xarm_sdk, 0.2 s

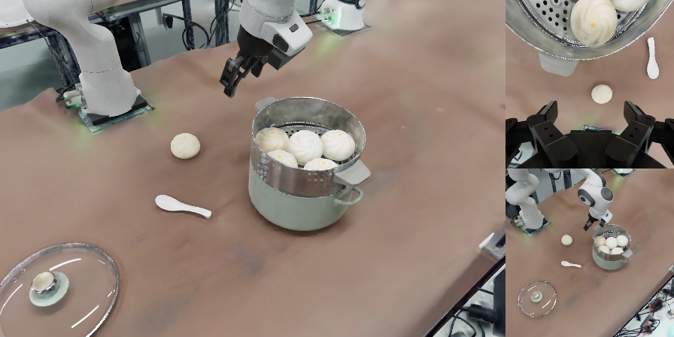R 461 171 274, -32 -6 -94, 28 -96 -4, 85. Camera 1017 -219 718, -55 42 -72, 59 80 1
arm.set_servo_cartesian([460.7, 170.6, 274.1, -177.8, 19.1, 17.3])
arm.set_gripper_position(848)

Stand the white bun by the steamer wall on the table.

arm.set_servo_cartesian([514.2, 184.0, 272.0, -179.9, 20.1, 22.1])
arm.set_gripper_position(849)
